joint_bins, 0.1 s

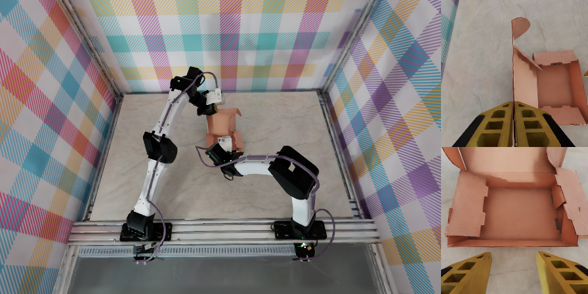R joints 53 110 61 -8 31 39, 331 -11 44, 69 6 -73, 8 -100 -1, 47. L joints -21 152 166 -81 32 62, 495 26 161, 11 -60 -79, -99 -5 -11, 1. Camera -162 0 963, 50 0 -86, -1 -100 -1

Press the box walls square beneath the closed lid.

127 129 129 129 127 126 127 128 128 128 128 128 128 0
